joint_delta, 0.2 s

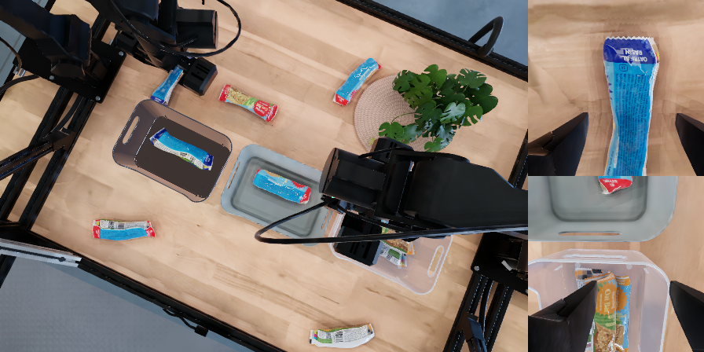R joints 7 101 82 -68 -1 5, -41 -128 122, -3 5 -100, 100 2 -3, 48. L joints 24 77 34 -48 1 -61, 64 297 22, -2 3 -100, -12 -99 -3, 60. Camera -120 17 697, 9 4 -99, 41 -91 0

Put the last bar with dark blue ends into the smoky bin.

R456538551516482458506 L500515483529500499458
